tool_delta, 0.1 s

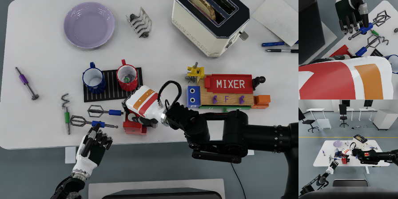R -56 893 192, -51 83 -22, -70 -25 67, 14, tips -49 112 194, -57 150 212, -55 106 159, -75 108 152, -96 111 146. L -153 918 175, 14 -47 87, 2 88 47, 14, tips 35 118 187, 39 166 195, 42 129 142, 58 138 132, 77 146 123. Camera 1075, 0 97 26, 100 0 0

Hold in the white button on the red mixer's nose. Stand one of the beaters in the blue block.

R496501461496503502527t499494502i500509501 L513478510509514504486t500500500i500500500
